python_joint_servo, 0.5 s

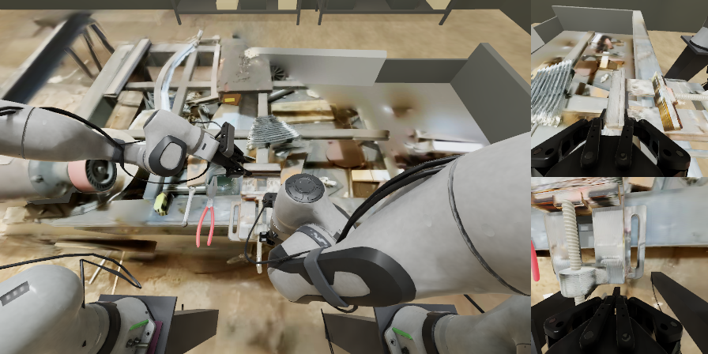R joints 60 10 -1 -151 20 163 39, 223 -25 40, -6 9 -99, 0 -100 -9, 1. L joints 49 62 -61 -132 33 167 58, 493 84 61, 1 -70 -72, -100 -5 4, 37. Camera 66 2 715, 51 2 -86, 2 -100 -1
right.servo_j([1.046, 0.169, -0.009, -2.638, 0.354, 2.838, 0.683])
right.gripper.move(0.001)
left.servo_j([0.850, 1.082, -1.069, -2.307, 0.583, 2.922, 1.010])
left.gripper.move(0.037)

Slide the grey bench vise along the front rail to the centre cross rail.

right.servo_j([1.046, 0.203, -0.016, -2.614, 0.354, 2.844, 0.661])
left.gripper.move(0.000)
